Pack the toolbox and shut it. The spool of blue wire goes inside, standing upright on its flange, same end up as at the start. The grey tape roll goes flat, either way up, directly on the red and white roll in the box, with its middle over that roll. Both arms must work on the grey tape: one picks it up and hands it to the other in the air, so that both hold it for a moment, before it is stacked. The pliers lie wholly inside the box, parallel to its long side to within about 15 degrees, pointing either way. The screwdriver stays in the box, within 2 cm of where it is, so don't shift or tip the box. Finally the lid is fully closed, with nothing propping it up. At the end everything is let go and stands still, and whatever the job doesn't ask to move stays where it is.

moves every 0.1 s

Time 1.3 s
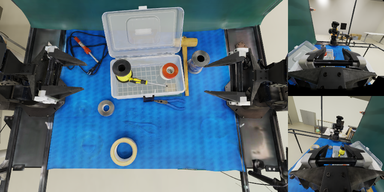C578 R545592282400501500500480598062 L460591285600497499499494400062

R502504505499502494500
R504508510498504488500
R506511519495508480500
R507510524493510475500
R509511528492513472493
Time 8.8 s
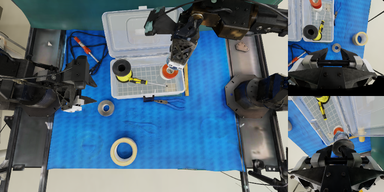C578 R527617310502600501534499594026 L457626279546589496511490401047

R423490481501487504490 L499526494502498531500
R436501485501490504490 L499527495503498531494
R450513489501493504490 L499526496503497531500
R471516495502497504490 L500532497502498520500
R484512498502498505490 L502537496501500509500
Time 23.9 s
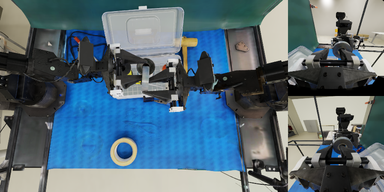C578 R502599278400498498498501600023 L502598293600495507507498400037

R511500502 L465501497
R521501503 L456504497
R527506509499502490490 L443508502499499502508
R527512516499504480490 L435510506499497502508
R524519523499506471490 L443513519510498503509
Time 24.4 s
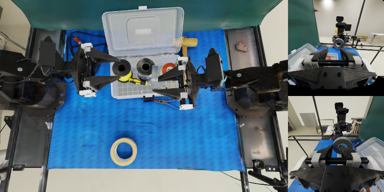C578 R511603281401514500500500600023 L480596293600493507507499400045

R521523525498507467490 L455516531521499505505
R518522526498507466490 L464520545528497507506
R516519526498508466490 L469522548530496508500
R516516526496508467490 L471522551530496508507
R516516526494509467490 L471521551529496509505
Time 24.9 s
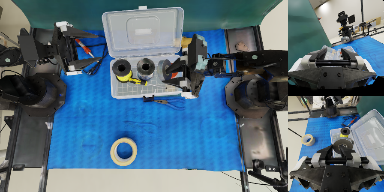C578 R519614292423563508511501599023 L465599313599495511512543410054

R515519525494509466490 L470524558531496509508
R515521525494509465490 L471524562533496509506
R515520525494510465490 L477527568534497509505
R516521525493510465490 L483531570535499510500
R515520523493510466490 L492536570534502510500
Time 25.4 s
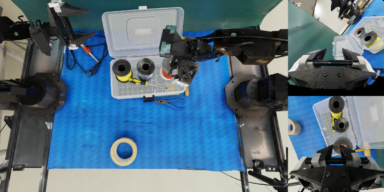C578 R526624302469595508524500597023 L455609342599502514505587452062

R515521522492510466490 L498540569532504509500
R512529518493508475490 L501540564529506508500
R508536514496506484490 L502539559527507507500
R503533508498504493490 L501530544520506504500
R500527504499502498490 L500523531513504502500
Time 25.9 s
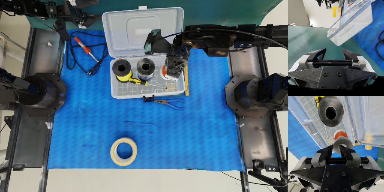C578 R529638309498600502532498595023 L456623366599508507492600496062

R501517502 L499512516506502501500
R502508501 L498506507
R502502500 L498503502
R502502500 L498503501
R502501500 L498503500
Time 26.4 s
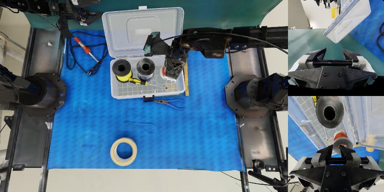C578 R529641309498600502533498595023 L456624369599509506491600501062

R503501500 L498503501498498499500
R502501500 L498502500
L499502499
L499502498
L499502499
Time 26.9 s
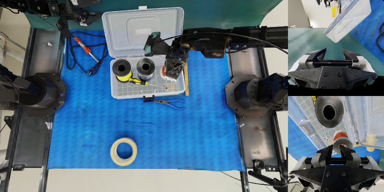C578 R530641309498600502533499594023 L456625369599508507492600500062

hold
hold
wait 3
R500509501
R500518501
R500524502
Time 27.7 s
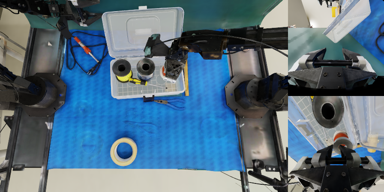C578 R530645309499600502533499594023 L456625369599508507492600499062

R499525501
R499522501
R499518501
R500509501
R500503500
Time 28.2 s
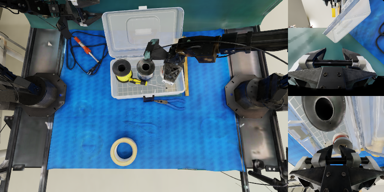C578 R529652309499600502534499594023 L456625369599508507492600499062

R500503500
R501503500
R501503500
R500503500
R500502500
R500503500
R500502500
R500502500
R500502500
R500502500
R500502500
R500503499
R500502500
R501503500
R501503500500500500516
R500503500500500500516
R500502500500499500513
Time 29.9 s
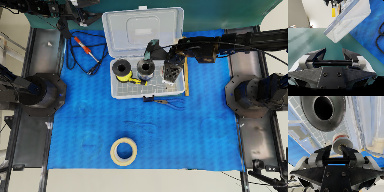C578 R530653309499600502534499594036 L456625369599508507492600499062

hold
hold
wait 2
R498491501
R497484501
R495469501
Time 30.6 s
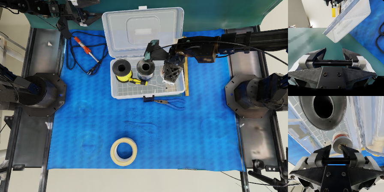C578 R530652309501600501533499594038 L456625369599508507492600499062

R494455502
R495441499503506502500
R496433497504511500500
R502454473505508500496
R507479449505502500500
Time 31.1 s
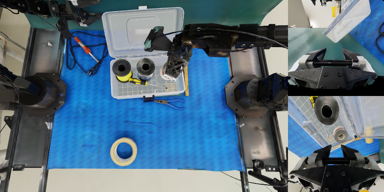C578 R531634307504600504543495590037 L456625369599508507492600499062

R510498434506497500493
R514508431505495499494
R514513435506495500492
R513515439506496501495
R509525456504496501500
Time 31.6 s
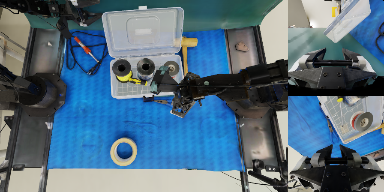C578 R537639276505599512539487591026 L456625369599508507492600499062

R506534472502495501500
R502533489
R501528497
R501516499
R501507499
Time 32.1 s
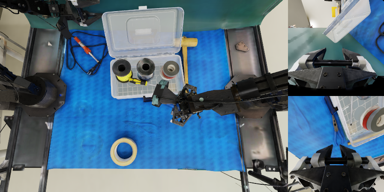C578 R537649272504599513536486592026 L456625369599508507492600499062

R501503499
R501502498
R501502498
R501502499
hold
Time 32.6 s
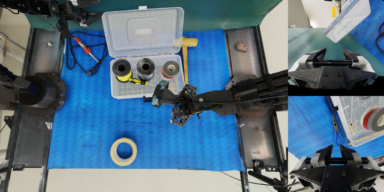C578 R538650271504599514536486592026 L456625369599508507492600499062

hold
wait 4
R499506500
R498514501
R497522502
R497527503
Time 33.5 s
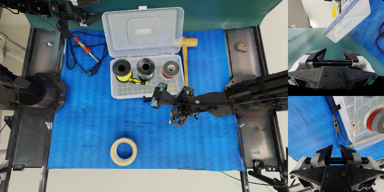C578 R537655271504599514536486592026 L456625369599508507492600499062

R498525503
R499521502
R499516502
R500514502
R500509502
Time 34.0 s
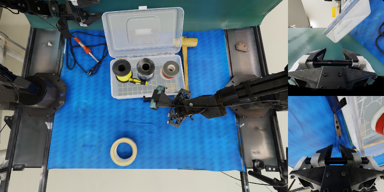C578 R537664271504599514536486592026 L456625369599508507492600499062

R500504502
R500501502
R500500502
hold
R499500502
R500500502
R499500502
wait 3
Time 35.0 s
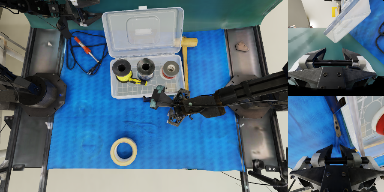C578 R537664272504599514536486592026 L456625369599508507492600499062

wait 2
R500500500500500500491
R500501500500500500491
R500501500500500500479
R500501500500500500483
R500500500500500500492
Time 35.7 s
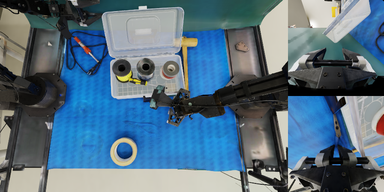C578 R537665272504599514536485592009 L456625369599508507492600499062

R500500500500500500492
R500500499500500500492
R504497493
R509494487
R514487480
R516479474
R512461475
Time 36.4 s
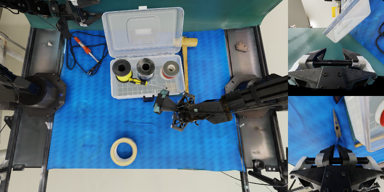C578 R541661266506599515537484592009 L456625369599508507492600499062

R509446478
R504439485
R499437489
R496449494
R496461494
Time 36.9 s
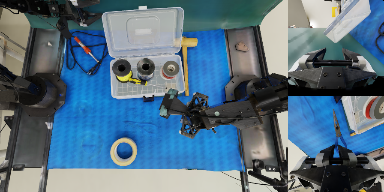C578 R544640262507599515537484591009 L456625369599508507492600499062

R496476495
R497485495
R497490495
R496491495499498502492
R496491495
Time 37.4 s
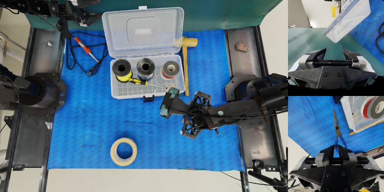C578 R544637262507599515537484591009 L456625369599508507492600499062

R496492495499499502492
R497494497
R498496497
R499498499
hold
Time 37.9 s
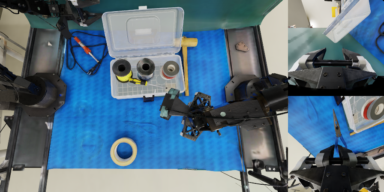C578 R543636261505599514537485592009 L456625369599508507492600499062

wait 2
R494499505499488499492
R487498510499477498492
R477497518499462496492
R470498525499452494492
R467499528500447494492
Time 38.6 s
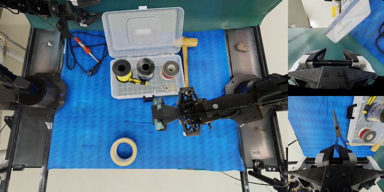C578 R534633265501599513481487597009 L456625369599508507492600499062

R466499528500446494492
R466499527501445493492
R467500527501446493492
R467500527501446493492
R468499526501446492492
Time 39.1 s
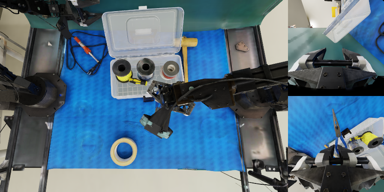C578 R519631275497599513409491542009 L456625369599508507492600499062

R468500526502446492492
R468499526502446492492
R469500526502445492492
R469500526502445492492
R469500527502446492492
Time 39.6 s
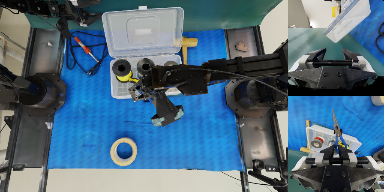C578 R505628284494599513413501451009 L456625369599508507492600499062

R470500526503446491492
R472501526504446491492
R473503525504446491492
R477514522503457492492
R480525520502469494492
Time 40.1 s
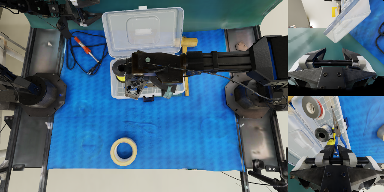C578 R494630293494599514477512403009 L456625369599508507492600499062

R489530513501484496492
R495530508500495498492
R500520505
R504515504
R505509505
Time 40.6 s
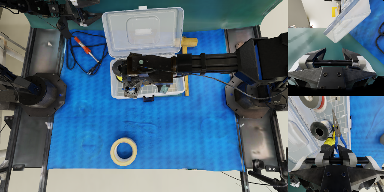C578 R491636295493599514487513402009 L456625369599508507492600499062

R505509504
R505508504
R505508504
R504506504
R502504503
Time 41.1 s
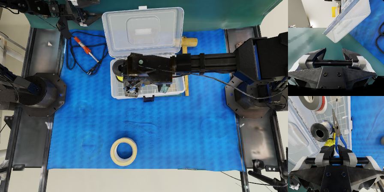C578 R491638296495599514486513402009 L456625369599508507492600499062

R501503502
hold
hold
hold
R500507500
R499514500
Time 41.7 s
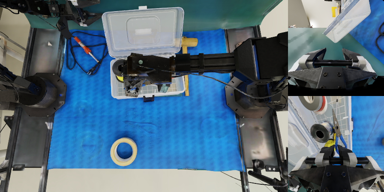C578 R492640296496599514487513402009 L456625369599508507492600499062

R498525501500499500492
R497531500
R498533500
R499531499
R499525498
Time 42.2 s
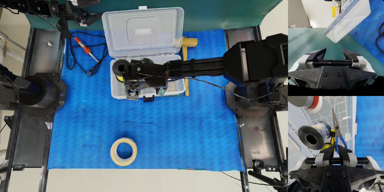C578 R491653296496599513488513402009 L456625369599508507492600499062

R499519498
R499515498
R499513498
R499508498
R500504498
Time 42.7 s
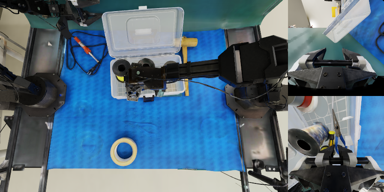C578 R491658296496599513488513402009 L456625369599508507492600499062

R499500498
R499499497
R499499499
R499499497
R499500498
hold
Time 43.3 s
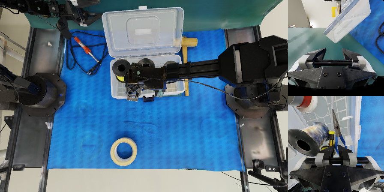C578 R491659296496599514487513402009 L456625369599508507492600499062

hold
R500499499501500500514
R500500499501500500509
R500500499500500500506
hold
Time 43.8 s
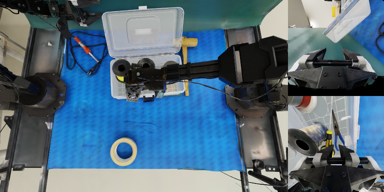C578 R491658296495599514487514402018 L456625369599508507492600499062

hold
hold
R498492501 L510501501
R496483500 L520502502
R496465500 L533502502
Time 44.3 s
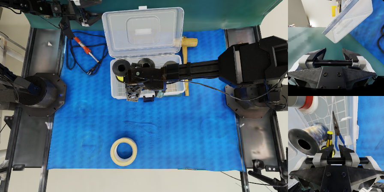C578 R491657296498599514487514402018 L459626370599508508492600498062

R495450501 L541502503
R495434500499505507500 L531492497
R494424500499511511500 L519483492
R511425496496522518505 L508473489
R528430492494530523505 L503467487
